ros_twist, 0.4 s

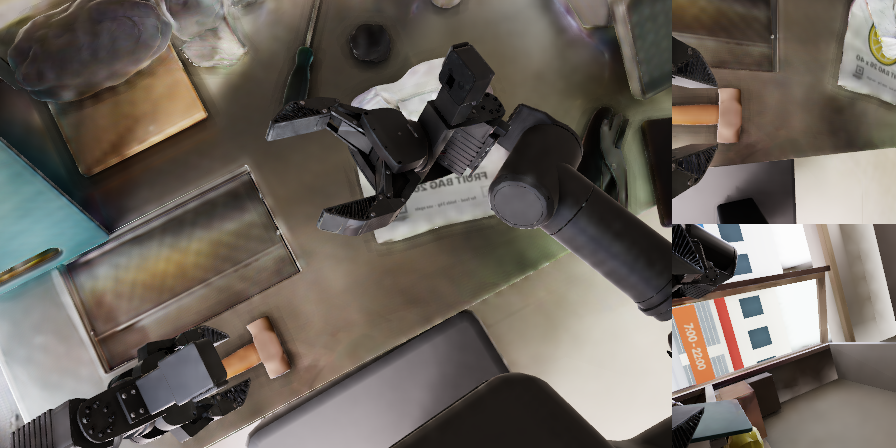R 369 -10 310, 10 89 45, 96 3 -26, 108. L 236 136 128, 0 -50 -86, -100 0 0, 54. Camera 202 11 944, 15 -8 -99, -46 -89 0

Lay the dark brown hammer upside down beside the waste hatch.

finished: true
